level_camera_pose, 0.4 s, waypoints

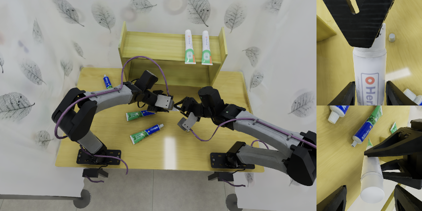R 107 749 373, -68 63 37, -62 -77 17, 51. L 55 786 398, 73 68 -5, -28 24 -93, 32. Camera 924, 1 89 46, 100 -1 0
R527687343432563537438423517051 L514697350573568495472524407032

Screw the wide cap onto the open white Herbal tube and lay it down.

R525688344431563535439423517052 L514696350573568495472524407012
